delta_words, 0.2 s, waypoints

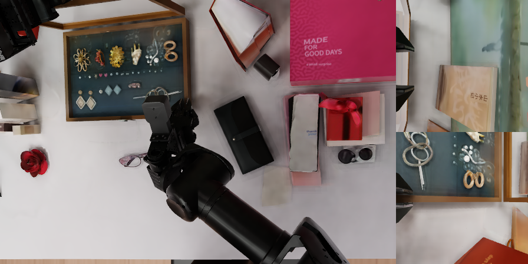R -267 835 51, -2 77 64, 100 0 3, 10. L -445 589 259, -2 83 56, 100 -1 5, 43. Camera 876, -27 96 -2, 96 27 0

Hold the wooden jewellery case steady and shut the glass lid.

R tipaway 0 close 10 L right 1 down 12 near 51 tipnear 5 cw 1 open 1
